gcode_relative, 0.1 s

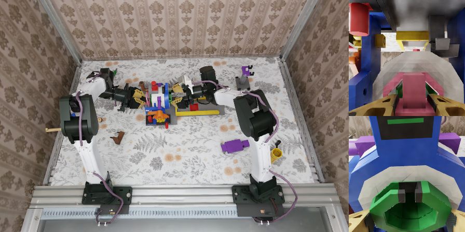R 407 30 120, -4 97 -23, 100 3 -3, 62. L 394 170 115, 3 -88 -47, 100 4 -1, 26. Camera -158 1 948, 49 3 -87, 0 -100 -3

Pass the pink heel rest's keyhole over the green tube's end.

T1 G91 G1 X0.0 Y0.0 Z0.0 A0.0 B0.0 C0.0 S21.4
T2 G91 G1 X1.2 Y-0.6 Z0.1 A0.1 B-0.1 C0.0 S0.0
